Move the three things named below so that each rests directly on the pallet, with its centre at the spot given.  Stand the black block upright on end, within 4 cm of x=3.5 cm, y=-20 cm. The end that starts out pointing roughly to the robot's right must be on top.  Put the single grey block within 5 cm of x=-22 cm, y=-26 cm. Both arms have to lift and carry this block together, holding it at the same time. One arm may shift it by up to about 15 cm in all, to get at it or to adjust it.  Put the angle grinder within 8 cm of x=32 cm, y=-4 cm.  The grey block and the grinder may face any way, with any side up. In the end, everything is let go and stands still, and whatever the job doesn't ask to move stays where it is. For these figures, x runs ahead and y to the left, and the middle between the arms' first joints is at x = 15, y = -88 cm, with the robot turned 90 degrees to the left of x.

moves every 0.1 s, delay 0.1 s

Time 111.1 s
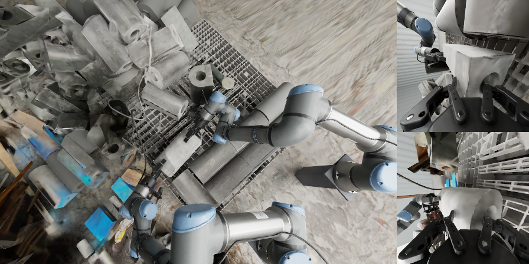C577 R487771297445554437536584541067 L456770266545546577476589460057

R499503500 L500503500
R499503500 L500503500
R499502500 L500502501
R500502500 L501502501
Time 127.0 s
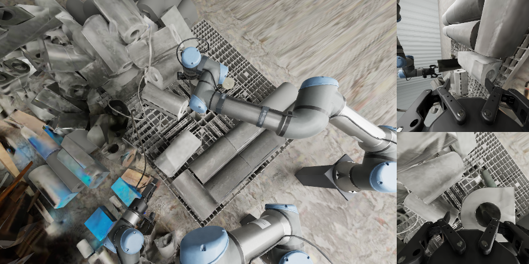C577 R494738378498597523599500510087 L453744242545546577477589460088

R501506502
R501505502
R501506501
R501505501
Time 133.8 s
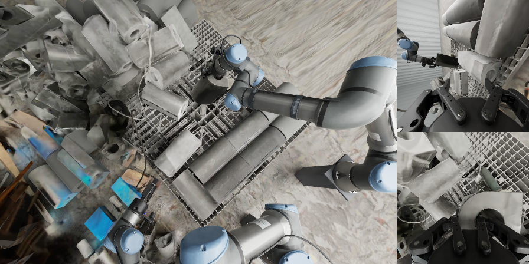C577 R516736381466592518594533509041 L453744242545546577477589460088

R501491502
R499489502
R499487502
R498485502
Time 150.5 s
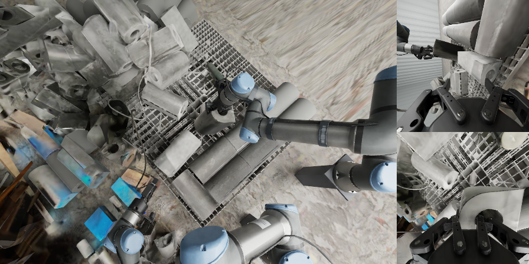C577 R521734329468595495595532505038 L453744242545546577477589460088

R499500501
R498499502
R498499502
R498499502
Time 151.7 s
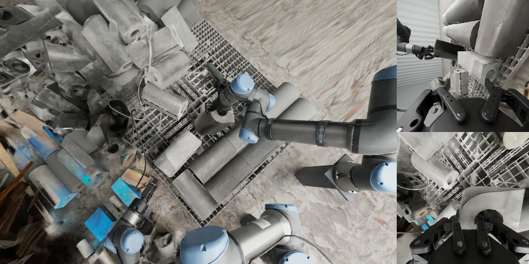C577 R520735329467594496594533505038 L453744242545546577477589460088

R501503501501501500514
R502503501
R502503501
R502503501
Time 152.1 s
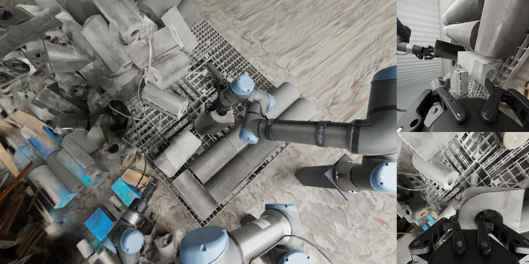C577 R520735329467594496594534505046 L453744242545546577477589460088

R502502501500500500488
R502502501500500500489
R502502501500500500489
R503503501
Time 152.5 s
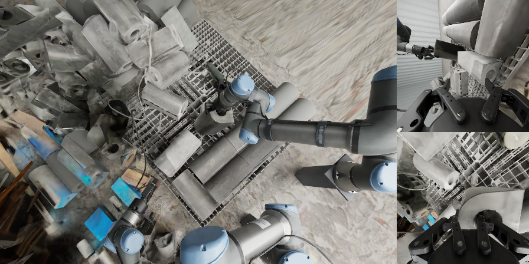C577 R519735329466594496594534505041 L453744242545546577477589460088

R503503501
R503503501
R502502501
R502502501
hold
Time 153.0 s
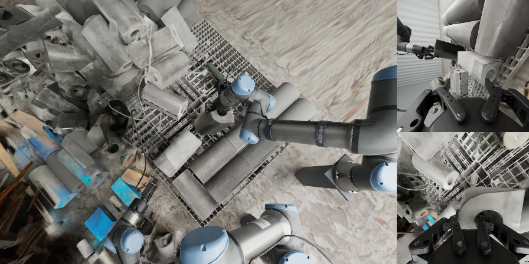C577 R520736329466594496594534505041 L453744242545546577477589460088

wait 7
R498501500500500498500
R497502501500500497500
R491502500501500495500
R486501498501500494500
R484500497501500494500
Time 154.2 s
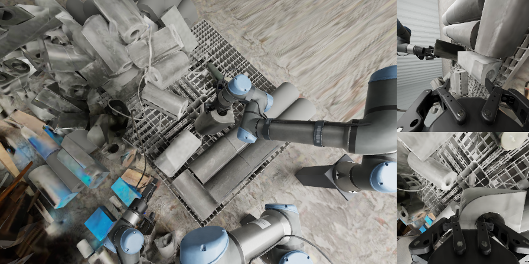C577 R519737329471596497596529505041 L453744242545546577477589460088

R484500497500500494507
R484500497501500494507
R482501497501500494506
R487500498501500496500
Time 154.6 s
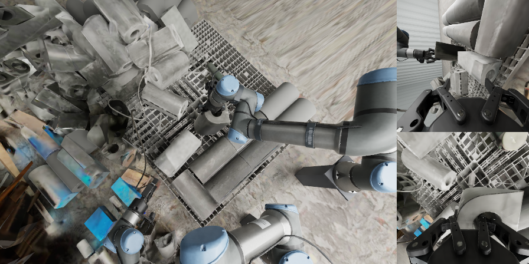C577 R514738329479598498598521505047 L453744242545546577477589460088

R487501498500500496500
R487501498501500494500
R483502497501500493500
R488501497501500495500
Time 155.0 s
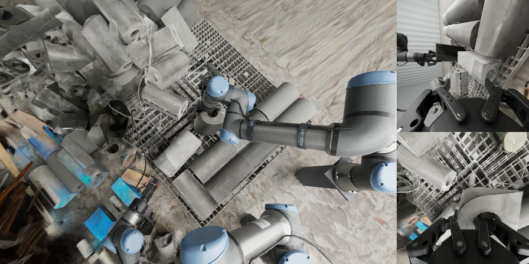C577 R509739328486599499599514505047 L453744242545546577477589460088

R487501497500500496505
R486502497501499495505
R485502497501499494505
R487502498501500494500
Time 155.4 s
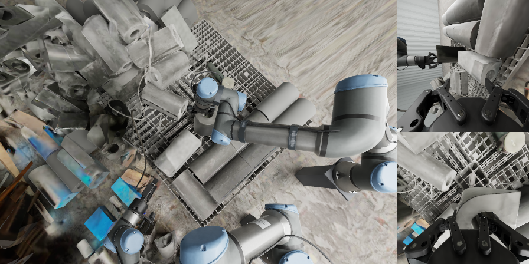C577 R504740327494600500600506506052 L453744242545546577477589460088

R487502498500500495500
R490488498500500497512
R495473498500500499512
R498461498500500500512
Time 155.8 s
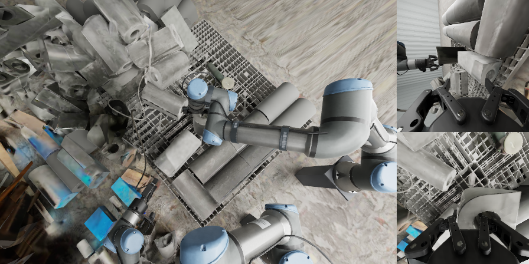C577 R502739327499600500600501506058 L453744242545546577477589460088

R497458499
R503458498501500501506
R508457497501500501506
R515455496500500501514
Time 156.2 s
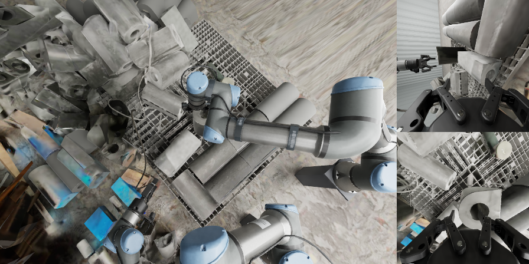C577 R503726327500600500600500506067 L453744242545546577477589460088

R517456496500500501509
R520456496500500501517
R520456497500500501509
R513471498500500500508
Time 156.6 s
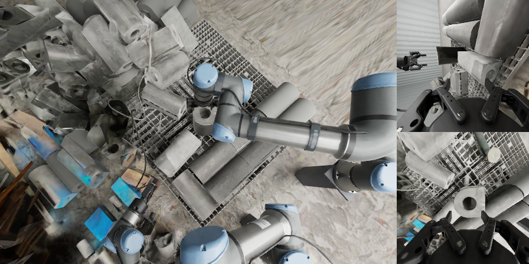C577 R509711326499600501600501506082 L453744242545546577477589460088

R505486499
R499497500
R498498499
R498498499
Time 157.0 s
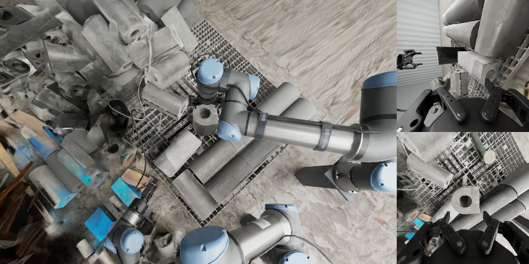C577 R512706326500600500600500506087 L453744242545546577477589460088

R498498499
R498498499
R498498499
R499498499
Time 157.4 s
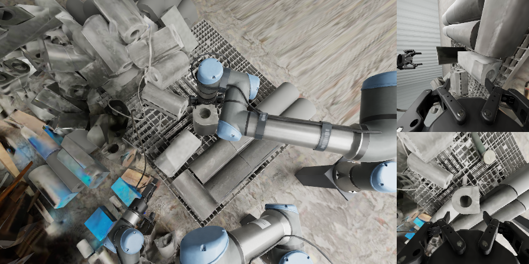C577 R512706326499600501600500506087 L453744242545546577477589460088

hold
hold
hold
hold
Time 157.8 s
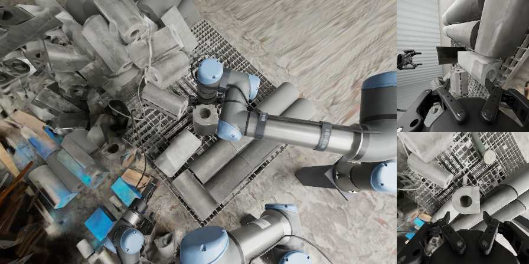C577 R512706326499600501600501506087 L453744242545546577477589460088

hold
hold
hold
hold
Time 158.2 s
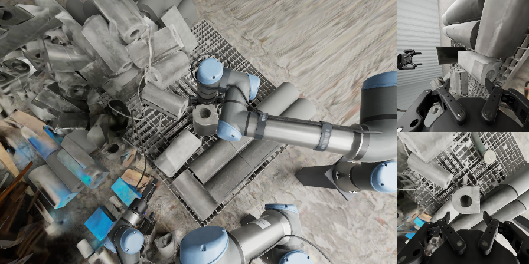C577 R512706326499600501600501506087 L453744242545546577477589460088

done
